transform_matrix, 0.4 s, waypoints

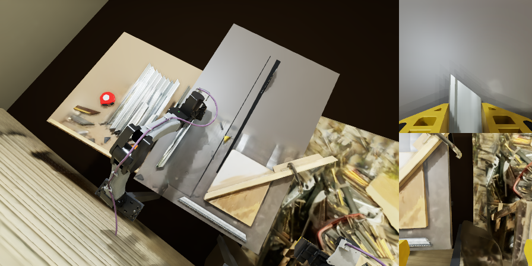R 273 -350 301, 44 0 -90, 3 -100 1, 93. L 557 256 13, 65 2 -76, 3 -100 -1, 22. Camera 225 40 1017, 21 14 -97, 55 -83 0
right matrix: 0.899 0.030 0.437 0.273 0.032 -0.999 0.003 -0.350 0.437 0.012 -0.899 0.301; gripper: 0.093
left matrix: 0.763 0.028 0.646 0.557 0.017 -1.000 0.024 0.256 0.646 -0.007 -0.763 0.013; gripper: 0.022

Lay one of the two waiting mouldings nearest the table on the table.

right matrix: 0.899 0.031 0.438 0.273 0.033 -0.999 0.003 -0.350 0.438 0.012 -0.899 0.302
left matrix: 0.753 0.028 0.657 0.561 0.019 -1.000 0.021 0.253 0.657 -0.004 -0.754 0.012; gripper: 0.000
